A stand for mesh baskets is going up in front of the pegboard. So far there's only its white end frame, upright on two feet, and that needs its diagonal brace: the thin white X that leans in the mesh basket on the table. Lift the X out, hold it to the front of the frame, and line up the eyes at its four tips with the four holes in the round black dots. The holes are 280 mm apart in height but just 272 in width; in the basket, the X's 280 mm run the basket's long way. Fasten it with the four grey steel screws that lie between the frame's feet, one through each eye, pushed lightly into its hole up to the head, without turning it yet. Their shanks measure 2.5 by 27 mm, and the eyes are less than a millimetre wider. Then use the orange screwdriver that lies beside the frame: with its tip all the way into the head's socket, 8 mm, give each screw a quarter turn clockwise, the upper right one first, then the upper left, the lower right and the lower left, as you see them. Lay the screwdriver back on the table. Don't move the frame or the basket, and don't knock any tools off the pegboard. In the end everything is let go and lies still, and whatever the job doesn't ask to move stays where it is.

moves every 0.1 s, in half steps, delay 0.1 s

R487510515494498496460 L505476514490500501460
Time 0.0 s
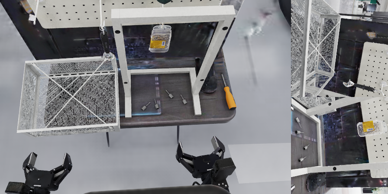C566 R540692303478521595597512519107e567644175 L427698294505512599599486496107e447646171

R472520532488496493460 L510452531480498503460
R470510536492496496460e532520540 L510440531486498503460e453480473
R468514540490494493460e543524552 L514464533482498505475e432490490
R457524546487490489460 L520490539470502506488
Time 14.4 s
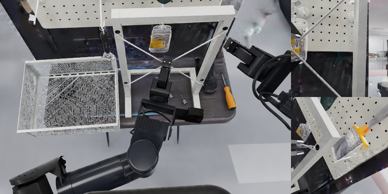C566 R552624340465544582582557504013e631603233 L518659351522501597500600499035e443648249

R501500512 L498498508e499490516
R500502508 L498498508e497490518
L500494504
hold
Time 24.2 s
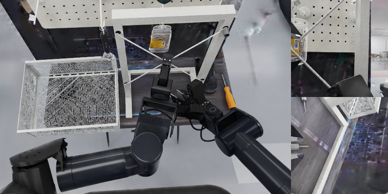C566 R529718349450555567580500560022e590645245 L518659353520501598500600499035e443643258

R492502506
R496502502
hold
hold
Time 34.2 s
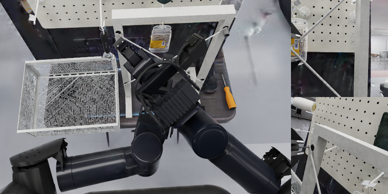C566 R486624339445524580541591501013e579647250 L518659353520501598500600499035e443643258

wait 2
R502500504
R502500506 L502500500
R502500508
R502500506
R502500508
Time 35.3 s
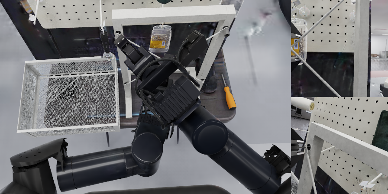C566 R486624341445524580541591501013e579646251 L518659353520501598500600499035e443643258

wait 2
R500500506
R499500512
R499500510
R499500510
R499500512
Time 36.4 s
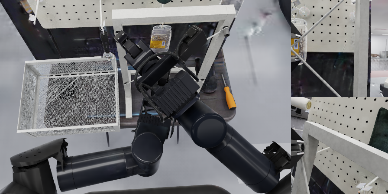C566 R486624345445524580540592500013e579645253 L518659353520501598500600499035e443643258

hold
hold
hold
hold
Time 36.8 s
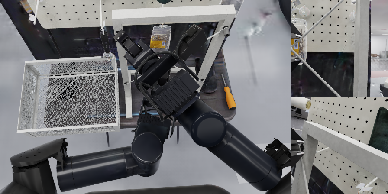C566 R486624345445524580541591501013e579644254 L518659353520501598500600499035e443643258

R500500502500500500514 L500500500500500500521
R500500502500500500510 L500500500500500500521
R500500500500500500508 L500502500500500500518
L500502500500500500506
hold
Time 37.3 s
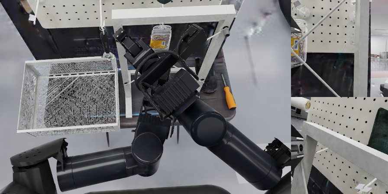C566 R486624345445524580541591501022e580644254 L518659353520500598500600500054e443643257

hold
hold
R501502480 L495502480
R502502462 L492500460
R509502454 L473506448
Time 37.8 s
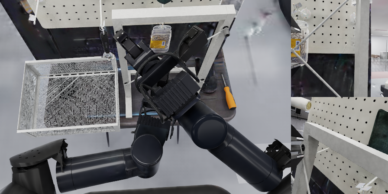C566 R486624342445524580541591501022e581645252 L517658349520500598500600500054e440643256

R515500455 L455508447
R518498459 L447512451
R528496474 L442512461
R541496486 L434512468
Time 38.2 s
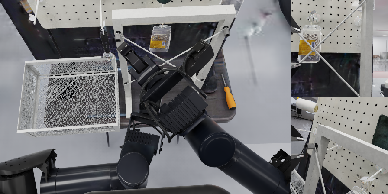C566 R490623334445524580541591501022e586645247 L508659340520500598501600500054e430645251

R548492495 L427510474
R532494496 L453506483e458504466
R534496496 L451504483498498494500e462508456
R544498494 L437508476497496484500
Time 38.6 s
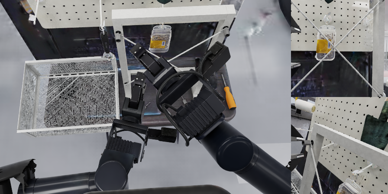C566 R498622333445524580540591500022e593643244 L497660336521500598502600500054e420645244

R550498497 L433508478497496486500
R554508497500500494500 L433506478497494480500
R560518495501500490500 L429502478498494472500
R550516499501502490500e538484472 L439504481497494478500
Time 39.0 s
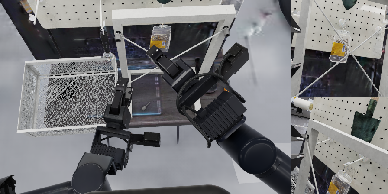C566 R509624332446526580544590501022e603639240 L484660332518498598519598499054e411645234

R546528499501502486500e532484472 L439502481497494478500
R554540499501502482500 L437500478498494472500
R548538501501500484500 L437502482497492478500
R544542500501500484500 L437502480497494478500
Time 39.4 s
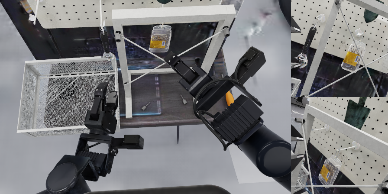C566 R519630332449531580553585501022e611634235 L472661328513497599535594498054e404643223

R550550501501502482500 L433500478498494472500
R544546500499502484500 L437502482497494478500
R534552500499502482500 L441500481499494478500
R530562500501502480500 L435498478499494474500e473476448
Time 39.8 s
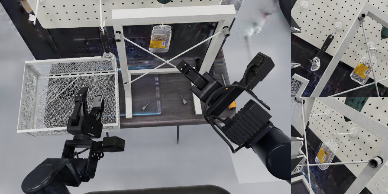C566 R526638332454536581562579501022e616630232 L462660325509496600551586499054e398640215

R524558497499500484500 L439502481497494478500e477478455
R514560497499500478500 L437504478497494478500
R508566496500502472500 L433500478497494474500
R500556496499500478500 L441502483497494480500
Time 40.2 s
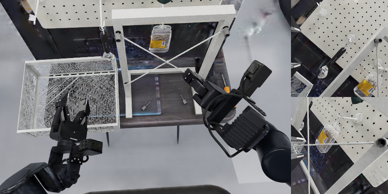C566 R531651332461542582574567501022e617629230 L450660321504496600567574500054e393635207

R492554498499500478500 L443502481497496480500
R486564497499502474500 L435502478497494474500
R482558495499500478500e468534502 L439504481499494480500
R480558497499500478500 L443504481497496480500
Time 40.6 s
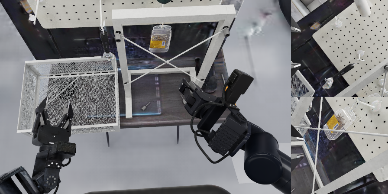C566 R530663332470548582585553500022e613633232 L438659318500496600580560502054e387627202

R478564497501502476500 L439504481497494476500
R474562495499500476500 L439502483497494480500e487472475
R470562494499500476500 L441506481497496480500e487470475
R468560498501502474500 L437504476497496476500
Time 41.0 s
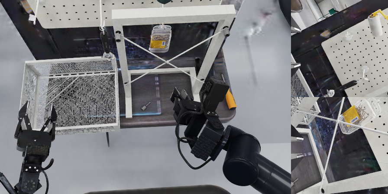C566 R525676331481552583594535500022e604641233 L425659314495498600590543505054e383620198

R468558494499500478500 L441506479495496478500
R462554496499500482509 L469504488497498490500
R460558496501502482509 L492504496
R452560493499500484506
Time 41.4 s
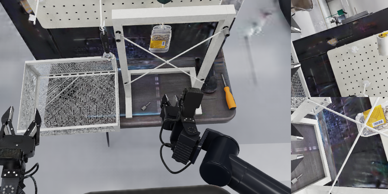C566 R518688330490554584598520499029e594646236 L417660311493500600594534506054e381615196

R472536494498500492500
R470530498500500492500
R460542498501500486500
R444552493499500486500
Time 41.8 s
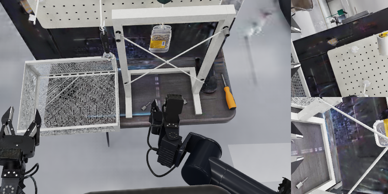C566 R513696330494554584599513498031e586649237 L417660311493500600594534506054e381615196

R466532496500500492500e454514499
R470534502500500492500e454512501
R465552508499502488500
R457554510499500488500
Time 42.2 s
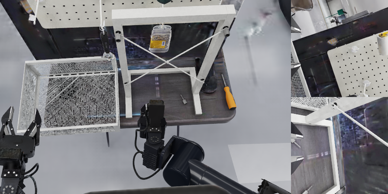C566 R504706329500555584600503498031e575652238 L417660311493500600594534506054e381615196

R473532509500500492500
R489524517
R495522526
R499520526e485492525
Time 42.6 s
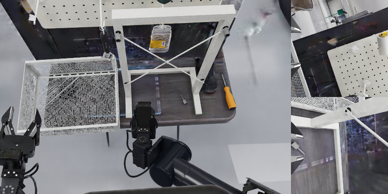C566 R500713332502555584600500498031e566653241 L417660311493500600594534506054e381615196

R499516522e489492525
R497512518
R495510514
R497510512
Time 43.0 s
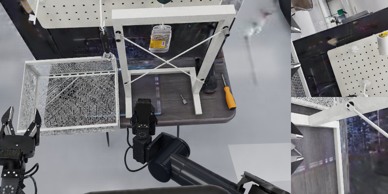C566 R500716336502555584600500498031e564652244 L417660311493500600594534506054e381615196

R497508512
R497508514
R497506514e493492520
R499502510e499492518
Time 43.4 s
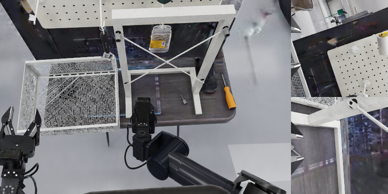C566 R500718338502555583600501497031e562651245 L417660311493500600594534506054e381615196

R500498506
hold
hold
hold
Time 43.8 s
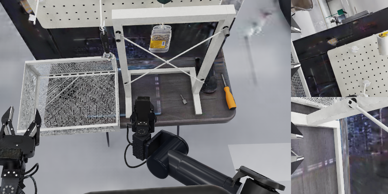C566 R500718338502555584600500498031e560650247 L417660311493500600594534506054e381615196

R499516510
R501534518
R501536514
R501530510
R502520504
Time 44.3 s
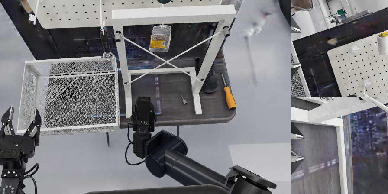C566 R500724341502555584600500498031e556650248 L417660311493500600594534506054e381615196

R504514502
R510506501
R512500501e517496511
R516502499e523496511
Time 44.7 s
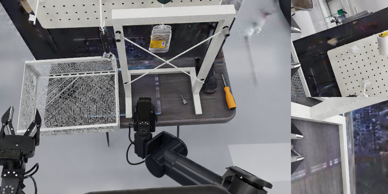C566 R501726341502555584600500497031e555650248 L417660311493500600594534506054e381615196

R516498501
R514498499
R516500499
R514502497
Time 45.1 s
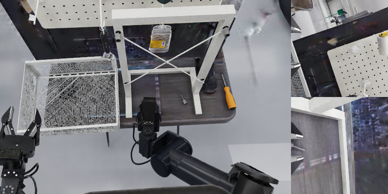C566 R505726342502554584600500498031e559649250 L417660311493500600594534506054e381615196

R516504495
R508504496
R502504496
R494500494
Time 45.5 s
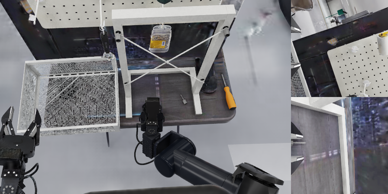C566 R507726342502554584600500497031e561649249 L417660311493500600594534506054e381615196

R491496489
R491496489
R493498490
R491498487
